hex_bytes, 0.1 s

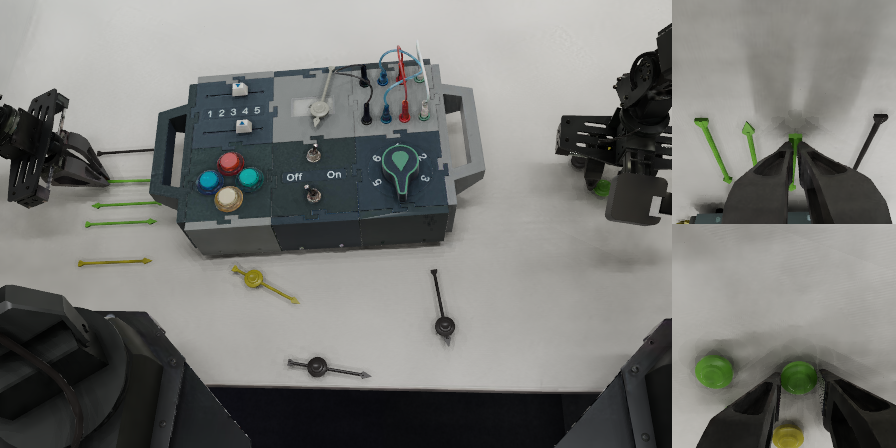R 275 691 382, 0 100 -1, -98 0 22, 22. L -374 687 415, 41 91 0, -1 0 100, 2. Camera 706, -8 90 44, 100 8 0

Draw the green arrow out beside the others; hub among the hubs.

800800800800800800B8E8008047FB800800800FFF
